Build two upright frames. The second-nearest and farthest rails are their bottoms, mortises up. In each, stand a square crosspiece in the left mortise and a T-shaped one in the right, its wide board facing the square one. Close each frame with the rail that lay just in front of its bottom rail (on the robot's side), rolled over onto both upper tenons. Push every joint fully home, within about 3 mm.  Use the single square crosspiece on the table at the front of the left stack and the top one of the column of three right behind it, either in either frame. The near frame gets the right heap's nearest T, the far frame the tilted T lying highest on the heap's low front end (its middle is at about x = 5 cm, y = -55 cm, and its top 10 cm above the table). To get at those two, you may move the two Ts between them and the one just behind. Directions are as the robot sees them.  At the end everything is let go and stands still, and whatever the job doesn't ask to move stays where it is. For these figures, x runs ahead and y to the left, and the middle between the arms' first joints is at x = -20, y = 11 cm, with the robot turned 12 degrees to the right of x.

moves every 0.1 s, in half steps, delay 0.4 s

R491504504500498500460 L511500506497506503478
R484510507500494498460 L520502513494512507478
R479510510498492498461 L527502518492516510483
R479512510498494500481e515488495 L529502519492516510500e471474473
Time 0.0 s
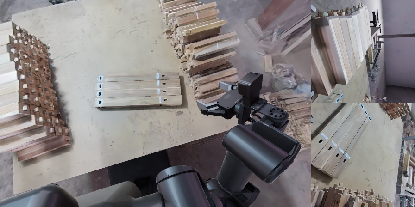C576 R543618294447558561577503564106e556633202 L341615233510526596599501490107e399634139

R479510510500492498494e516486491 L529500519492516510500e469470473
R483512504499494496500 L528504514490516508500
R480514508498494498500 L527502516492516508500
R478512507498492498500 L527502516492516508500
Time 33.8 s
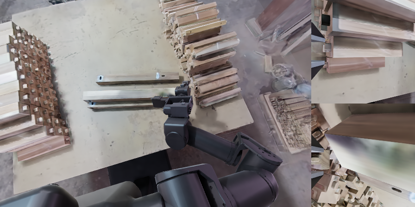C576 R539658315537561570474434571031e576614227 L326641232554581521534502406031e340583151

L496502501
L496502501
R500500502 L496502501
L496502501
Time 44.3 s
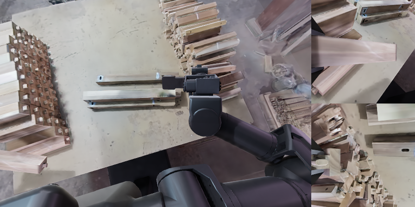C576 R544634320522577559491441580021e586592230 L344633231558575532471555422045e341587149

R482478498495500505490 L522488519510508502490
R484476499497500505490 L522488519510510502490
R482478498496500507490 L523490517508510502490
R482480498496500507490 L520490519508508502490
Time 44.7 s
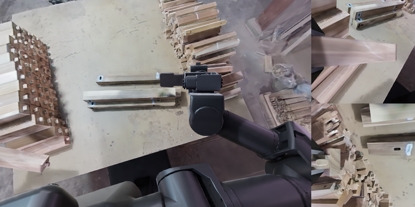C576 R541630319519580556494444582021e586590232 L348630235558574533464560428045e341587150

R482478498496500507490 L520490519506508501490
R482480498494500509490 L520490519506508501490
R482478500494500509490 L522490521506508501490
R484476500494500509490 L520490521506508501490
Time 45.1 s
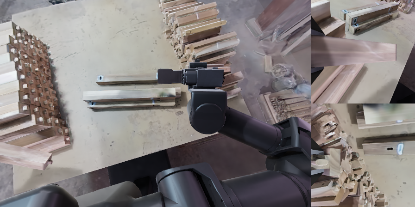C576 R538627319515583554497446584021e586589235 L352627239559573534459564435045e340587152

R484478499494500509490 L520490521506508501490
R485478501496502507490 L520490519506508501490
R484478500494502509490e498476518 L520490519506508501490
R482480500492500510490 L520490519506508501490
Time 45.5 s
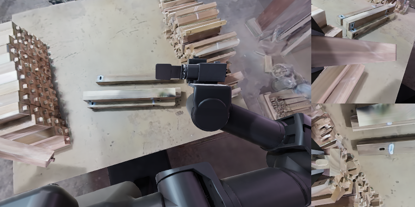C576 R534623318510586550500450587021e585587238 L356625243560572535455566440045e338586155

R483476502493502513490 L520490519506506501490
R485476503493502513490 L520490521506506499490
R485478503493502513490 L520492521504506499490
R483478502490502516490 L518492520504506501490
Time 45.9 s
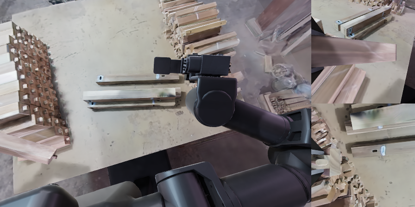C576 R531620317505589546504454589021e585584241 L359623247561571535452568445045e337584158

R483478504487502520490 L518492520506506501490
R482478508487502522490 L518490520506506501490
R482480508487502524490e498492510 L518492520504506501490
R482480508489502524490e498494508 L518492522504506501490
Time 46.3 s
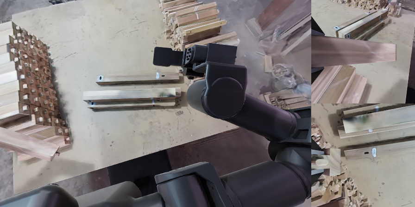C576 R527616317496592539509462592021e584582243 L363620251563570535449571451045e335582161

R485478511489500522490 L518492522504506501490
R483480513489498524490 L518492522506506501490
R481484514489498524490 L516492522506506501490
R481486514489496524490 L516490522504506501490
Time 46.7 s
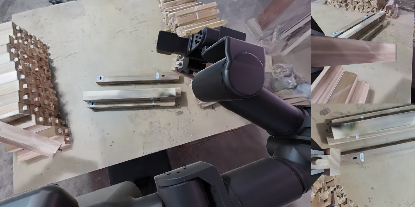C576 R523613317481594529515473595021e583582245 L366618255564569535447572456045e334580165

R482488517491494525490 L516492522504504501490
R482490515491494525490 L518492522504504501490
R482492515491492525490 L518492520504506499490
R484492517493492523490 L518492520506506501490
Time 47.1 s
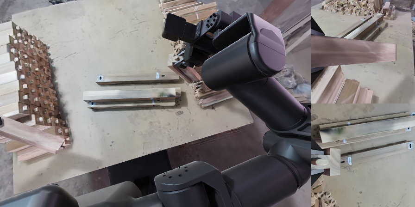C576 R519610320466591521517484597021e582584247 L370616260565568535444573462045e333576169

R484496517495492523490 L516492520506506501490
R484496517495490523490 L518490522506506501490
R486498515495490521490e494508507 L518490522506506501490
R486496517496490520490e494502507 L516492522506506501490
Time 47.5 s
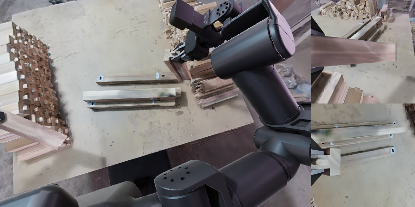C576 R515608323450585514514492599021e580589249 L373614264566566535443575467045e332573174

R490498516496490518490 L515490524504506501490
R488498516496490518490 L515490524504504501490
R487498513496492518490 L515492524506506501490
R487496512499492516490 L516492522506506501490
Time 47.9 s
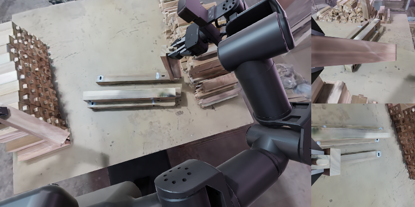C576 R512608327437577508508496600021e578593250 L377611268567565535440576473045e332569178

R489496512499492516490e494502511 L518490522506506501490
R490496510497492516490e494498511 L518492522506506499490
R494498511497494512490 L515492524506506501490
R492498508497492512490 L515492524506506501490
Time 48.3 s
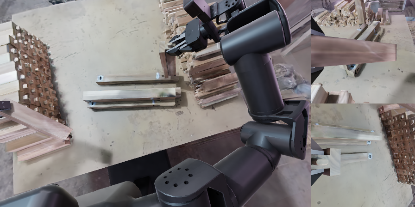C576 R510608330428569503503498600021e576596253 L380609272568565534439576478045e332566183

R493500505498494510490 L517490524508506502490
R495502503499496506490 L515492524508506502490
R494502501499496506490e504490501 L517492524508506502490
R494504501499496506490e504490501 L517492524506506501490
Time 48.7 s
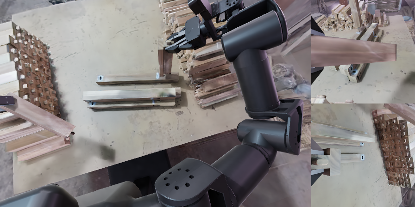C576 R509608333422563499498499600021e574597254 L384607276570564533437577485045e332563188

R502504502 L517492524506508499490
R500504500 L515492524508508502490
R498502498 L517492524508508502490
R498504498 L517490524508508502490
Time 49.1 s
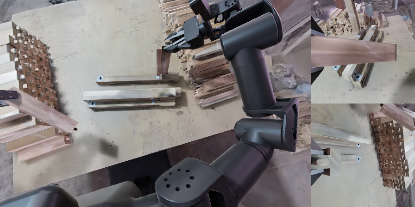C576 R507609333419559497495499600021e573598255 L388605281571563533436576492045e333561193

R498504498 L517492524508506502490
R498504500e507490497 L517492524508506500490
R498504500e507488497 L517492524508508500490
R502502498 L517494526508508502490
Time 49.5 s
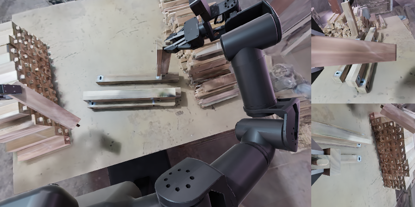C576 R508610334419559496495499600021e573597255 L391604285572562532435576500045e335558198

R500500498 L519494525508510502490
R500502498 L519492525508510502490
R498502498 L517492524508510502490
R498502498 L517492524508508502490
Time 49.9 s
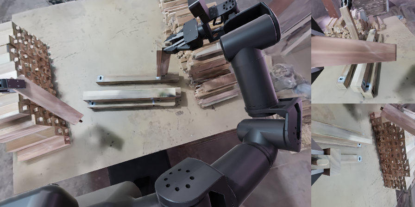C576 R507611334419559496495499600021e574596255 L395602289573560531435575508045e336557204

R499502496 L518494522510508502490
R499502496 L519494525510510502490
L519494527510510502490
R498498498 L519494525510510502490
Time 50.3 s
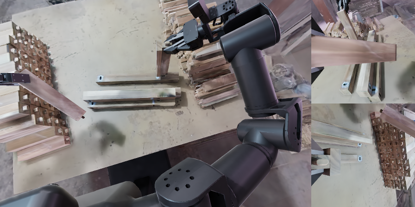C576 R507612334419559497495499600021e574596255 L398600294574560529434573517045e338555209

L519494525510512502490
Re506488499 L519494527512512503490
Re506488499 L519496525512512503490
L519496525512512501490
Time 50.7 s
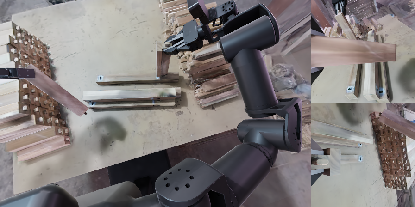C576 R507612334419559496495500600021e574596255 L402599298575560527434571526045e341555215

L521496525512512501490
L519498527512514503490
L519498527514514503490e521488525
L521498527514514503490
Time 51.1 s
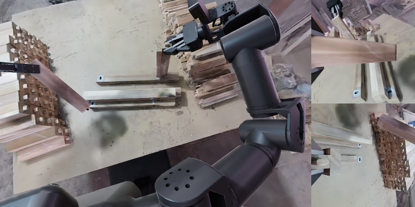C576 R507612333419558496495500600021e575595254 L405599303576559525436567538045e344554220

L518502522513516505490
L519502525513516505490
L519504525515516505490
L519504525517518506490
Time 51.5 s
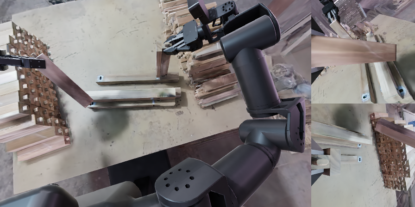C576 R507612333419558496495500600021e575595255 L409598307578559522439562550045e347553225

L520506523517520506490
L520508523517520506490
L518512522519522506490
L516514522519522506490
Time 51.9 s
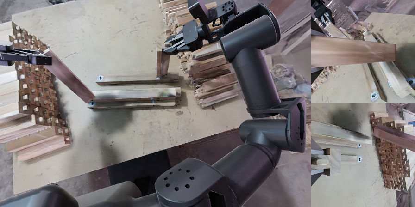C576 R507612334419558496495500600021e575595255 L413599312578560519443554563045e351552229

L516516520519522508490
L518516520519522508490
L518518520519524506490
L516518520519524506490
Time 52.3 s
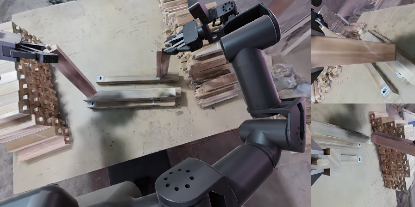C576 R507612334419558496495500600021e575595254 L416600316578561515452542577045e354552233

L514518519519522508490
L514516519517522508490
L510512512509514504490
L508512512509512504490
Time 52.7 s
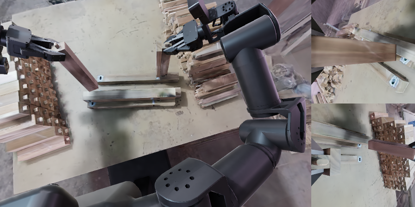C576 R507612334419558496495500600021e575595254 L420603320576564511464528589045e357553237

Re504490499 L508512512513514505490
Re504490499 L510514512513514505490
L508512510511514505490
L508512510509514504490
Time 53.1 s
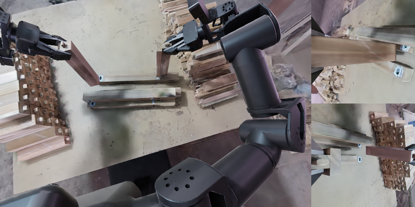C576 R507612334419558496495500600021e575595254 L423605324575566508475517595045e360555240

L508512510509512504490
L506512510509510504490
L505510507505508503490
L503512505503506503490
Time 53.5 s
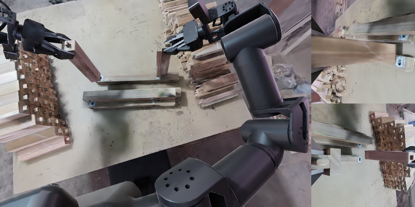C576 R507612334419558496495500600021e575594254 L424607326573568506484508598045e362556242

L503514505503504503490
L501512504503504503490
L501510504
L502510502504504501490
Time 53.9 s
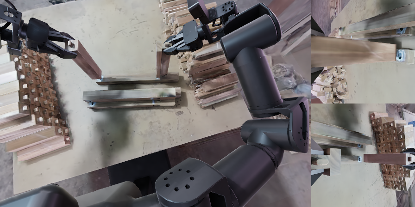C576 R507612333419558496495500600021e575594254 L426608327572569505491503600045e364558244

L500510500
L500508500
L498508500
L500510500
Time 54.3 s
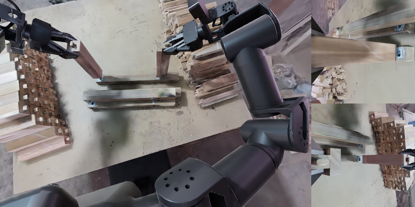C576 R507612333419558496495500600021e575594254 L426610328572570505493500600045e365558244

L500510500
L498508500
L498508500
L500508500
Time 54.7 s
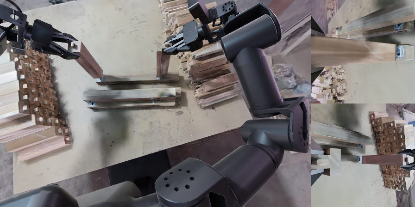C576 R507612334419558496495500600021e575594254 L426611328572570505493500600045e365559244

L500510500
L500508500
L498508500
L500508500
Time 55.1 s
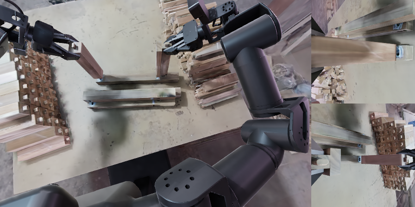C576 R507612334419558496495500600021e575594254 L426612328572570505493500600045e365559244

L500508500
L498506500
L498504500
L500504500
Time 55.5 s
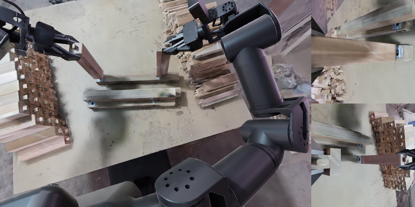C576 R507612334419558496495500600021e575594254 L426613328572570505493500600045e365560245

L500504500
L500504500
hold
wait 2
R502502500 L498502500
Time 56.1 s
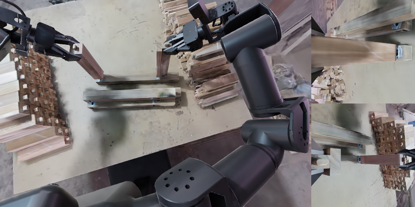C576 R507612334419558496495500600021e575594254 L426614328572570505494500600045e365560245

R502504500 L496504499
R502506498 L496504499
R502506498 L496504499
R502504498 L496504499
R500504500 L497504497
R500504500 L498504498
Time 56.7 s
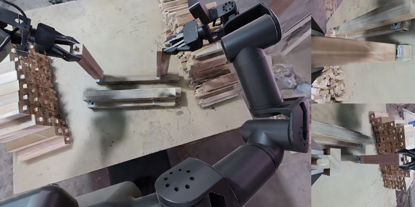C576 R507612334419558496495500600021e575594254 L426614328571570505494499600045e365560245

R500506500 L500506498
R500506500 L500506500
R500508500 L500506500
R500508500 L500504500
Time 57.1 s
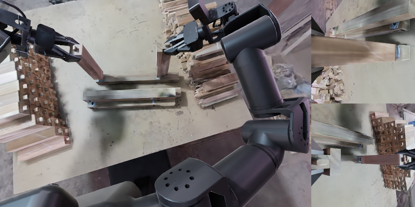C576 R508613334419558496495500600021e576594254 L426615328571570505494499600045e364561244

R500508498 L500506500
R498506498 L500504500
R498504500
hold
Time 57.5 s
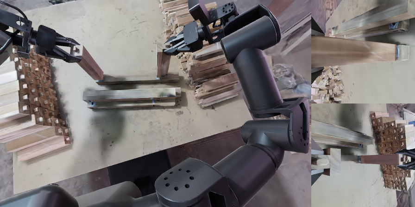C576 R508613334419558496495500600021e576594254 L426616328571570505494499600045e364561244

hold
hold
hold
L498500500
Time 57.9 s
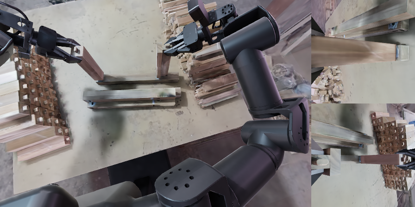C576 R508614334419558496495500600021e576594254 L426617328571570505494499600045e364562245

R500502500
R500504500 L498502500
R500506498 L500504498
R500508498 L500506498
R500508500 L500506498
R500506500 L500506498
R500506500 L500506500
R500506500 L500504500
R500506500 L500504500
R500508500 L500504500
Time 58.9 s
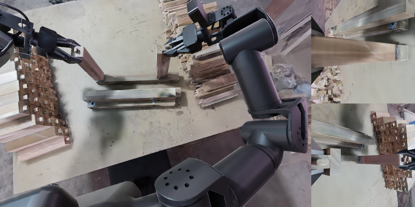C576 R508615333419558496495500600021e576595254 L425617328571570505494499600045e364562244

R500508500 L500506500
R500508500 L500506500
R500508500 L500506500
R502508500 L500506500
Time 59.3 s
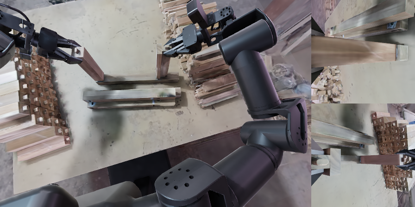C576 R508616333419558496495500600021e575595254 L425618328571570505494499600045e364562245

R502506500 L500504500
R500508500 L500504500
R500508500 L500506500
R500510500 L500506500
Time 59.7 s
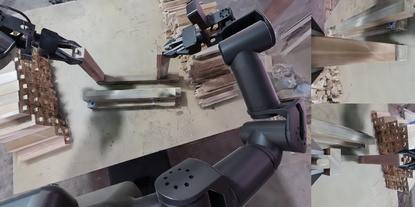C576 R508617333419558496495500600021e575595253 L425619328571570505494499600045e364563245

R500508500 L500506500
R500508500 L500504500
R500508498 L500506500
R500508498 L500504500
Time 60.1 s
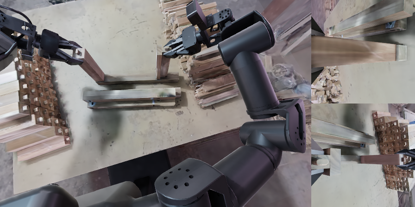C576 R508618334419558496495500600021e575596253 L425620328571570505494499600045e364563245

R500504500
hold
R500502500498500500520 L500502500500500500516
R500502500498500500520 L500502500500500500516
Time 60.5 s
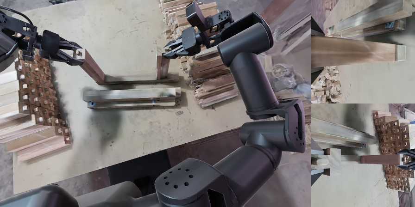C576 R508619333419558496495500600021e575596253 L425621328571570505494499600045e364564245

R500502500500500500517 L500502500500500500514
L500502500498500500505
hold
hold
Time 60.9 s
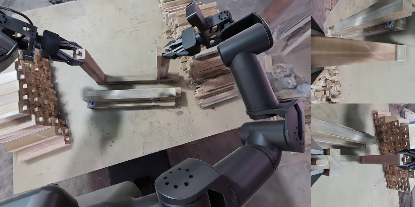C576 R508619333419558496495500600029e575596253 L425621328572570505494499600050e364564245

hold
hold
hold
hold
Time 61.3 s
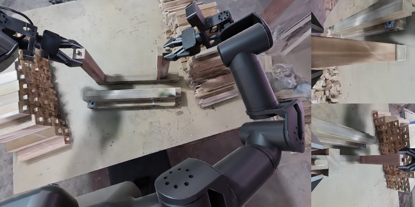C576 R508619333419558496495500600040e575596253 L425621328572570505494500600060e364564245

hold
R510494500500500500506 L490498500
R518486500500500500506 L480494498
R524480501 L473492500
R524480501 L473490500
R525480499500500498500 L475492501
R523478497501500496500 L475492501
R520478492500500490517 L475494501
R519478488501500486517 L477494501
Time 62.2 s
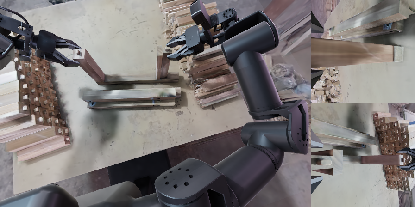C576 R511617334419558496495500600045e576594253 L422620327572569504494500600060e363564244

R514478483502500482512 L479494502
R509480479501500478500 L482494500
R505482477501500476500 L482496500
R507480477501500476500 L484496500
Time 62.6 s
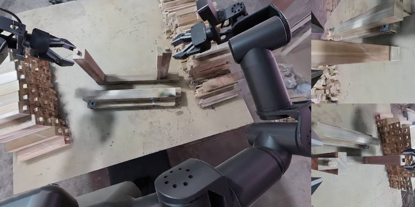C576 R515613333422562496495500600055e578590252 L418619327572569504494500600060e362563243

R505482477501498476500 L485496501
R500484473501498476500 L487496501
R492490472502498480500 L488498499
R490496473501498484500 L488498499
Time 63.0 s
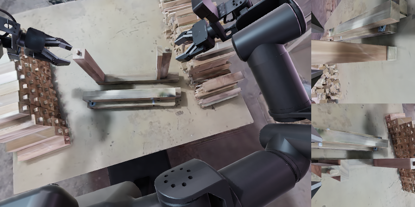C576 R518610329432574497496501600062e581583250 L415618327572569504494500600060e361563242

R487504475501500488500 L488496499
R485506476500500490500 L490496500
R485508474500498492500 L489498502
R483508476500498492500 L491498502
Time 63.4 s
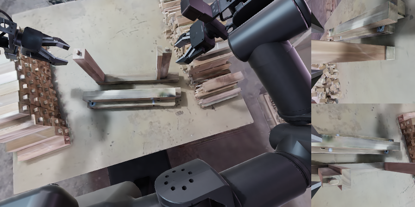C576 R517608324444583497496501600062e582577249 L413617327572569504494500600060e360563242

R484512478499498494500 L492498500
R478512481 L492500498
R482514482 L492498500
R482514480498500498500 L494498501
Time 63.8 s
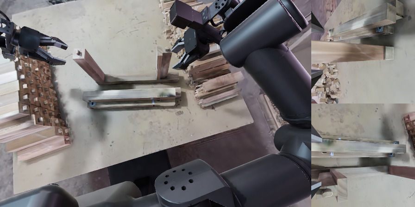C576 R515610319450587497496501600062e583574248 L412617327572569504494500600060e360563241

R484516480 L494498501
R482514482498498498500 L494498499
R482514482 L494498499
R477514483
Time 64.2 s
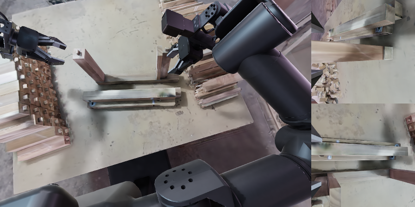C576 R511613315452588496495502600062e583574248 L411616327572569504494500600060e360563241

R479514483
R480516481
R480518481 L498500500
R479518483
